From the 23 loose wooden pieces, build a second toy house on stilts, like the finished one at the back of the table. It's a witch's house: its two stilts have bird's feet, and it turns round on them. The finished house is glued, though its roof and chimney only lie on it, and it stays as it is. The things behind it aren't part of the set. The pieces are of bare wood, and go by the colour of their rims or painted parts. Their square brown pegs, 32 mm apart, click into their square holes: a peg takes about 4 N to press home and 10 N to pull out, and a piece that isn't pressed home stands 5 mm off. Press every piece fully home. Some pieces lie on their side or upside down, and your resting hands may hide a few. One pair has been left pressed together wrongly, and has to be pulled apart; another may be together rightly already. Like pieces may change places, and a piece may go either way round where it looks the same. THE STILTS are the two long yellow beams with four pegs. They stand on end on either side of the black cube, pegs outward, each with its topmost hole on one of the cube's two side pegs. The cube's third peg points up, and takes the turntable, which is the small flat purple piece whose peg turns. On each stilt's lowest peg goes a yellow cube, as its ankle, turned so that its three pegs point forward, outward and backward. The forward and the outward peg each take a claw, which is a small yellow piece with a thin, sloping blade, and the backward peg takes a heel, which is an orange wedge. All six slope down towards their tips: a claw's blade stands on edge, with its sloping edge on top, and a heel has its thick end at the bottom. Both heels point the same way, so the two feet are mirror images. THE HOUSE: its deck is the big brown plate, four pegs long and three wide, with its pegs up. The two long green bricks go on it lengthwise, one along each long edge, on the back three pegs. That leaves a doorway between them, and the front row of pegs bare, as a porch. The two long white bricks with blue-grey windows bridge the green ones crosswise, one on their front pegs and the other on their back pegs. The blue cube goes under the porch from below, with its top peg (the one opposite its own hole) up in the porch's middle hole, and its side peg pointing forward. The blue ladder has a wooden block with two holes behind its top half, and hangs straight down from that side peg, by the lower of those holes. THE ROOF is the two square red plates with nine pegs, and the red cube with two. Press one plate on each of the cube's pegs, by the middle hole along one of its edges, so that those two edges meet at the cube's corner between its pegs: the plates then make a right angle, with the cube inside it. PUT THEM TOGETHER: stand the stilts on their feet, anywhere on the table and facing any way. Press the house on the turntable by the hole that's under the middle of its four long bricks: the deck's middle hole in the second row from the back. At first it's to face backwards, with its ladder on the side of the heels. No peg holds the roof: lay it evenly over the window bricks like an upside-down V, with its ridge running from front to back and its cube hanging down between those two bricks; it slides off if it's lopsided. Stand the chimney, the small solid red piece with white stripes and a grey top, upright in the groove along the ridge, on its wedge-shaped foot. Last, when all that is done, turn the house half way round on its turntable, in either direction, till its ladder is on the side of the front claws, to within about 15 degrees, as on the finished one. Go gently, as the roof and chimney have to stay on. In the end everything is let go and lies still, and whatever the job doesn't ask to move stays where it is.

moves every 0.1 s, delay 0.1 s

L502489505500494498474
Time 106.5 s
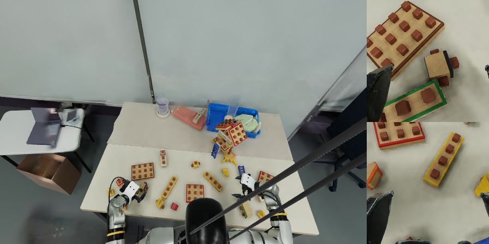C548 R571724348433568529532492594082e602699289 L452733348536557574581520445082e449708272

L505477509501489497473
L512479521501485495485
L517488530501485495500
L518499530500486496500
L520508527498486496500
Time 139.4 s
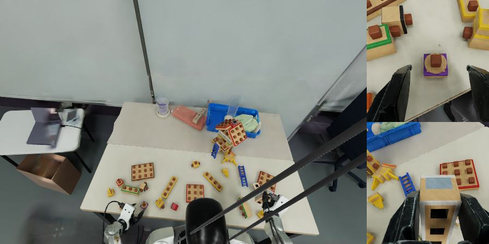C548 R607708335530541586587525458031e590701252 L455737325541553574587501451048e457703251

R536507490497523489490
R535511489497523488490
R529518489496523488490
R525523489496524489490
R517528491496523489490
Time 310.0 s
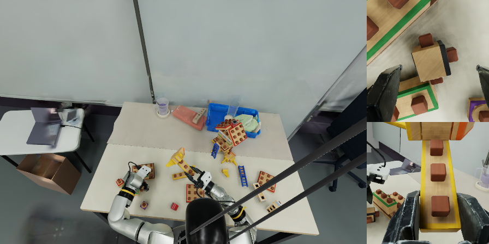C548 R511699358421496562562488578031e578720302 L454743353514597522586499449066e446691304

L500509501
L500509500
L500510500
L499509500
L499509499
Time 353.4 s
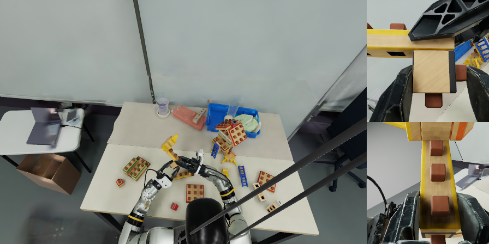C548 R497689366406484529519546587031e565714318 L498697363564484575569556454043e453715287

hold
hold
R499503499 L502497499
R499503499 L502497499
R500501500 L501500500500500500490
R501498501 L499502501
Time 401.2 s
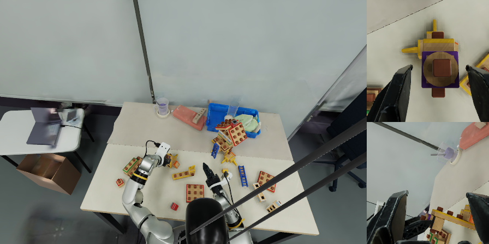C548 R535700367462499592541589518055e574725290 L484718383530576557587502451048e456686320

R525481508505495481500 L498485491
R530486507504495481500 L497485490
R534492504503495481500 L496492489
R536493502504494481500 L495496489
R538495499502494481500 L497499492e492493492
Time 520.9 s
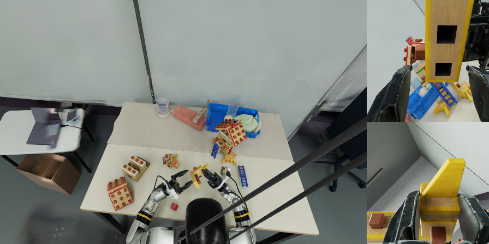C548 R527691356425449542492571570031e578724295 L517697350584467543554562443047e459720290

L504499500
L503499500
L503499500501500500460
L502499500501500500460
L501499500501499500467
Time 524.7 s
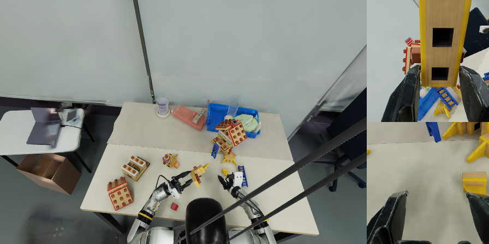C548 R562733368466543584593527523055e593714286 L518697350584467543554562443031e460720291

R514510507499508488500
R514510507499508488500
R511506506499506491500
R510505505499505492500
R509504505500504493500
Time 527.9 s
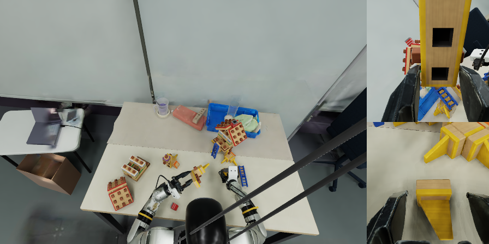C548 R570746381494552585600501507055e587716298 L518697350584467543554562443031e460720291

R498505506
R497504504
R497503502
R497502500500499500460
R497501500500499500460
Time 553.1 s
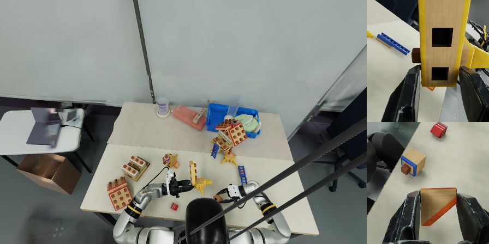C548 R549726333415552489479485597031e601697295 L518703341598500521518445418031e449707295

R490473511504499524490 L499499496483511488490
R485476510504499524490 L499499496483511488490
R481482509504499523490 L499498496484512488490
R479485508504499523490 L499497496485512487490
R477488507504499523490 L499497496485512487490
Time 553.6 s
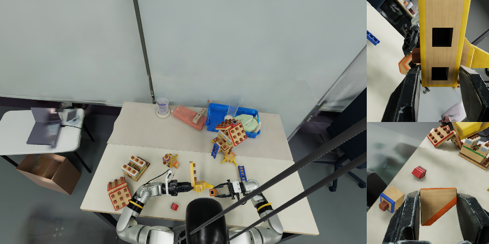C548 R543717337403521490485475596031e597703298 L518704339599488506495425434031e451708299

R479490507504500522490e484516511 L498497496486511487490
R487492505503500515490e491507509 L498497498490508491490
R489493503502500512490 L499497499492507492490
R488492502502500512490 L499496499493506492490
R487491502503500512490 L499496499493506492490
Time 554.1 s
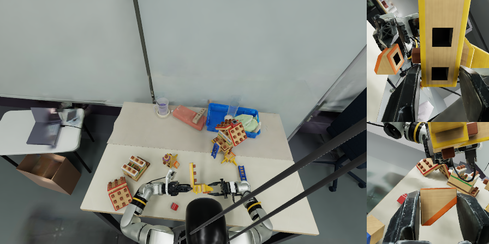C548 R535715339401496490491469595031e591710302 L518704337597474496476417450031e454709303

R491492503503500510490 L499498499495505494490
R494493502502500507490 L500497500497504495490e507506504
R496492500502500504490 L500497500497504495490e508506504
R497491498e506492503 L499496500497504495490
R496489497e508490503 L497496501496504495490
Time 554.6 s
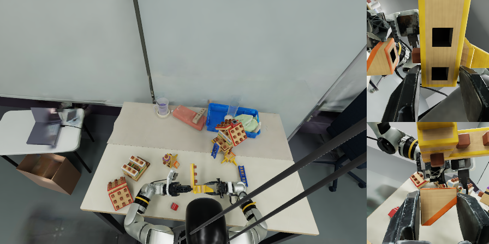C548 R532713340401487490495467594031e588713303 L518704336594466492466415459031e456711304

R495489496 L498495500496505494490
R495490497 L499497500497503495490
R498493499 L500497500499502497490
R499495500 L500496501
R500496500 L500497501
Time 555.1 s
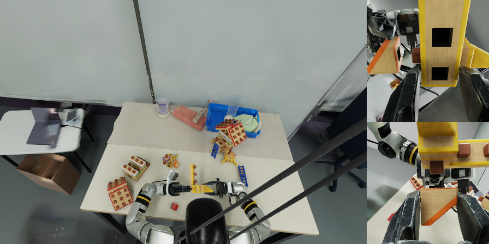C548 R531711339401486490495466594031e590711303 L518704336592461490460415464031e458712305

R500496500 L500496501
R500495500 L500496501
R500496500 L500497501
R500497500 L499498500
L500499500
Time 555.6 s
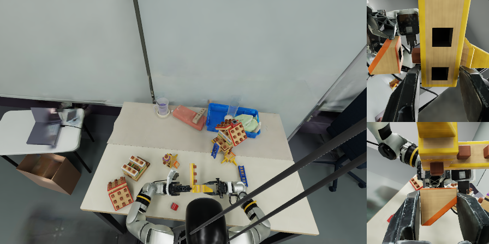C548 R531710339402486490495466594031e590711303 L518704336591461489459416464031e458712306

hold
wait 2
R499497499
R497493497501500502490
R497492497
R497494497500500502490
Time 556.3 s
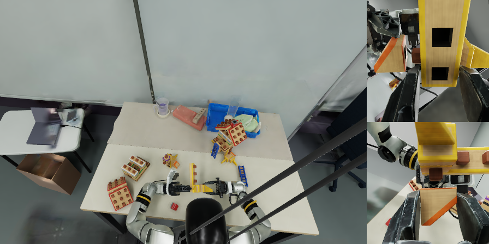C548 R530708338402484489496464593031e590710303 L518704336591460489459416464031e458712306

R499498499
hold
hold
hold
R500501499
R500500499499501499490
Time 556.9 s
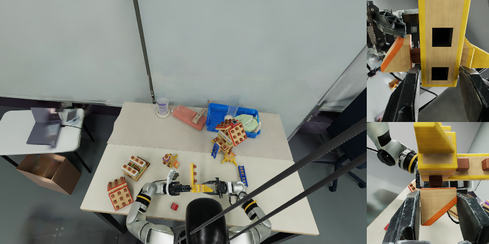C548 R530707338402483489496464593031e590710303 L518703336591460489459416464031e458712306

R500499499
R499498499
R499498499
R499497499
R498497498
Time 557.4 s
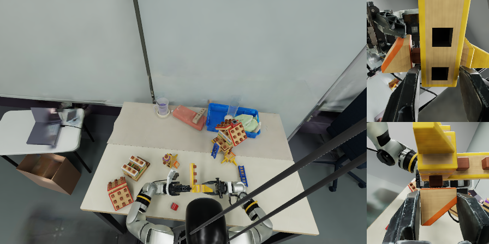C548 R529707338402484491496466594031e591709302 L518703336591460489459416464031e458712306

R498496498
R498496498
R498495497
R498496498
R498496498
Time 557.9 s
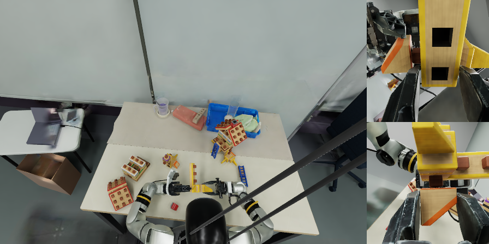C548 R529706338402485491497466594031e592709302 L518703336590459488458417464031e458712306

R498496498
R498496498
R498496498
R500500500500500500490
hold
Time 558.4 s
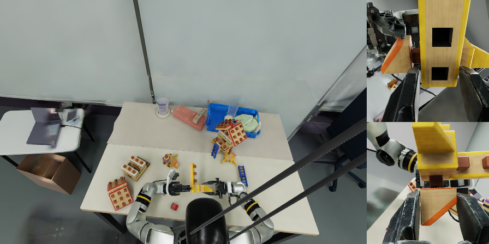C548 R529706338401485492497467594031e592709302 L518703336590459488458417464031e458712306

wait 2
R501503501
R503505502
R504507503
R505508504
R505507505500501499490 L499499500
R504504504 L498498500
R503503503 L498497499
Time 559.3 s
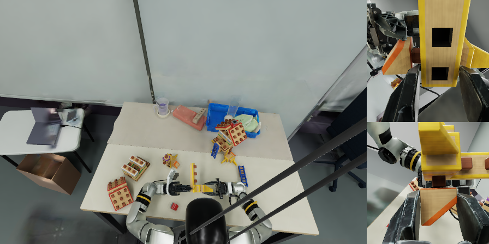C548 R530708338402485490496465594031e591710302 L518704337592462489461415464031e458712306

R502502503 L499496499
R502502503 L499497499
R502502503 L499498499
R501501502 L500498499
R501501502
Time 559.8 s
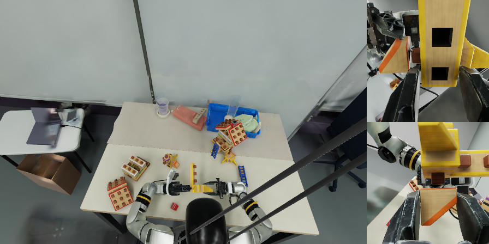C548 R530708338402485491496465594031e591710302 L518704337591461489460416464031e458712306

hold
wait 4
R499499499500500501490
R497497498501499502490
R497497498
R498497498
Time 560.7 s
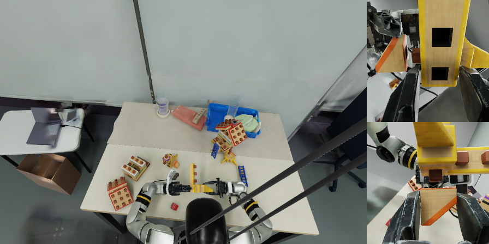C548 R530708338402485491497466594031e591709302 L518703336591460489459416464031e458712306

R499498499
R499498499
R499498499
R499498499
R499499499
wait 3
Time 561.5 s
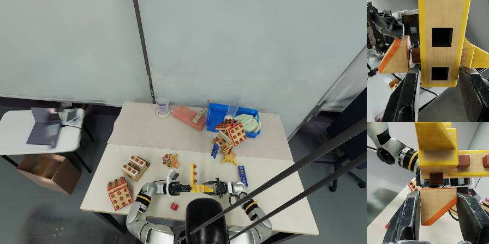C548 R530708338402484491497465594031e591710302 L518703336591460489459416464031e458712306

hold
R500499500
R501498499501500501490
R501497499
R502497499
R501498499
R501498499
R500498499
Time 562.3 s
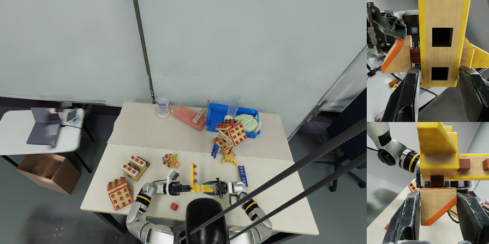C548 R530707338402484490496464593031e591710302 L518703336591460489459416464031e458712306

R500498499
R500497499
R499497499
R499497499
R499496498 L500502501
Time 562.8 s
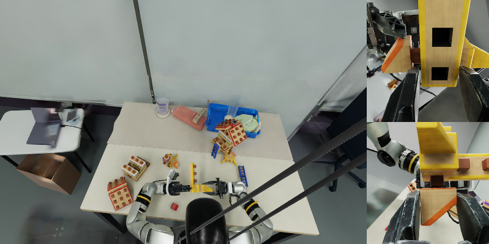C548 R530706337402484490497465593031e592709302 L518703336590459488458417464031e458712306

R498496498 L500502501
R498495497 L500502501
R500500500500500500490 L501503501
L501503501
L501502501
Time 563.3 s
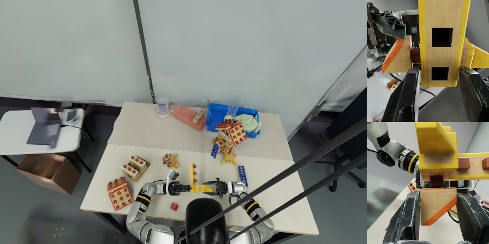C548 R530706337402485491497466594031e592708302 L518702336590459488457417464031e458712306

R499498499
R499498499
R499498499
R498496498 L500502500500499501490
R498495497502499501490 L500505501499499502490
R497494497 L500505501
R497494497 L501506501499499503490
R496493496 L501507501499499503490
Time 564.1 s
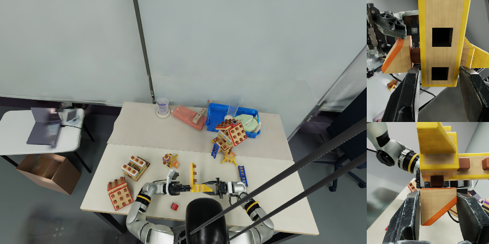C548 R529706337402485491497465594031e592708302 L518702336590458488457417464031e458712306

R496491495 L501507501499498504490
R496490495502498503490 L502509502499498505490
R496490495503497504490 L503511502499498506490
R496490495503497504490 L503513503499498507490
R496489496504497504490 L503515503499497507490
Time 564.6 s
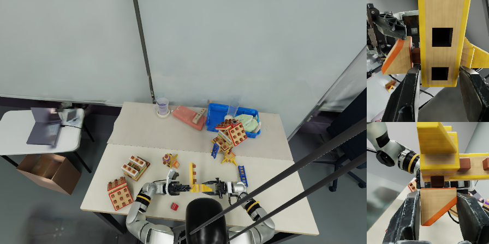C548 R529705337401486491497466594031e593708302 L517702336590457488456417465031e458712306

R495487495504497505490 L503516503499497508490
R495486495505497505490 L504518503498497509490
R495485495505497506490 L504519504498497509490
R500500500500500500490 L500500500500500500490
hold
L501502500
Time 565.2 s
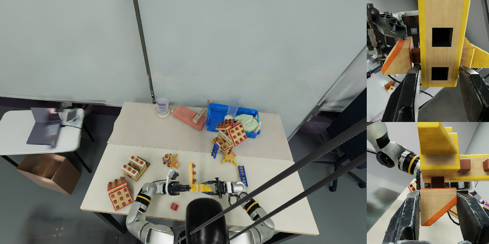C548 R528705337402485491497466594031e593708302 L517702336589457488455418465031e458712306

L501502501
L501503501
R500498499501501498490 L501502500
R500498500501502495490 L500502500
R499496499502503496490 L500503500
R497494498502502500490 L501505501499499502490
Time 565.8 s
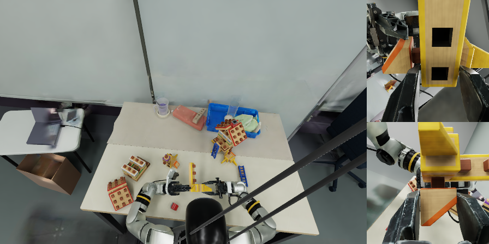C548 R529705337401489492497465594031e594707301 L517702336589457488455418465031e458712306

R497494498502501504490 L501506501
R498495498502500507490 L502507501499499504490
R498495498504500504490 L502508501499499504490
R499495499506500500490 L503509501499499505490
R499494499502498495490 L503509501499498505490
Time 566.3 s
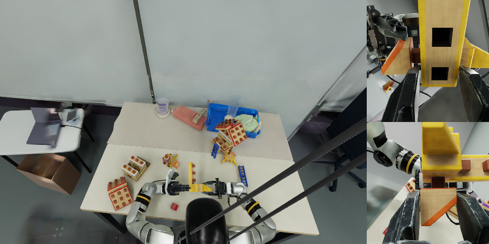C548 R528704337401487494499464593031e594707301 L516701336589455488454418466031e458712306

R499494499497496493490 L503509501499499504490
R498493498495496498490 L503509501499499504490
R498494498494497505490 L503509501499499504490
R498494498500498509490 L503510501499499505490
R498494499505499511490 L504512502499498506490
